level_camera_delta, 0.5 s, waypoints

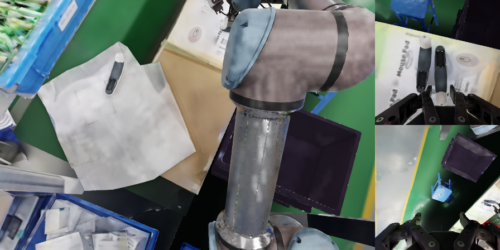R 794 379 248, 2 87 49, -100 1 1, 88. L 152 836 639, 0 100 0, -21 0 -98, 45. Camera 912, -1 96 27, 100 1 0

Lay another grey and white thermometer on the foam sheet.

L505546498500498500460
